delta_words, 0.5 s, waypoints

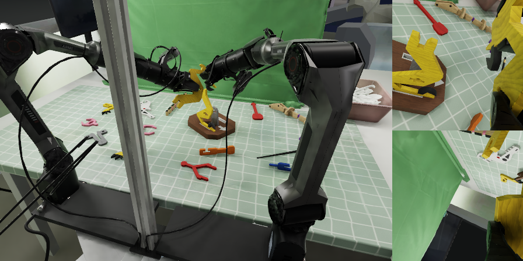R 36 278 788, -55 47 70, -53 45 -72, 27. L -6 308 746, 82 44 35, 55 -47 -69, 8. Camera 531, 0 54 84, 100 0 0

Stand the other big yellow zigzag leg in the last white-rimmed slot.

R up 1 tipaway 0 open 12 L right 0 close 8
